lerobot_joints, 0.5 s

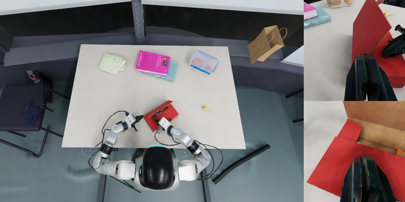R joints -24 -39 33 -27 37 38 8, 276 -6 64, 51 72 -47, 81 -59 -2, 0. L joints -9 53 -8 -21 -44 18 -34, 291 86 118, 54 -81 -24, -83 -56 2, 0. Camera 57 32 1079, 33 -1 -94, 2 -100 1
{"right_j1.pos": -24.2, "right_j2.pos": -39.3, "right_j3.pos": 32.8, "right_j4.pos": -27.1, "right_j5.pos": 37.5, "right_j6.pos": 38.3, "right_j7.pos": 7.8, "right_grip.pos": 0, "left_j1.pos": -9.3, "left_j2.pos": 52.7, "left_j3.pos": -7.6, "left_j4.pos": -20.7, "left_j5.pos": -43.9, "left_j6.pos": 17.8, "left_j7.pos": -33.7, "left_grip.pos": 0}

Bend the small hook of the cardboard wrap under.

{"right_j1.pos": -31.7, "right_j2.pos": -46.3, "right_j3.pos": 17.7, "right_j4.pos": -40.3, "right_j5.pos": 58.6, "right_j6.pos": 55.1, "right_j7.pos": 4.5, "right_grip.pos": 0, "left_j1.pos": 11.4, "left_j2.pos": 51.8, "left_j3.pos": -3.4, "left_j4.pos": -43.7, "left_j5.pos": -42.1, "left_j6.pos": 16.0, "left_j7.pos": -19.8, "left_grip.pos": 0}
